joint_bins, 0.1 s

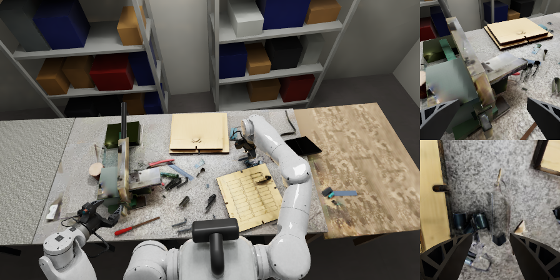R joints 0 -65 -21 -48 16 10 75, 558 -211 66, 0 0 -100, 98 20 0, 45. L joints 130 -62 -167 -128 -15 48 -82, 258 423 232, 76 -28 -59, -38 -93 -4, 90. Camera -91 5 1204, 55 -1 -83, -5 -100 -3

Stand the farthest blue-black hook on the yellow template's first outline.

126 127 128 128 128 127 125 50 128 128 128 128 128 128 128 255
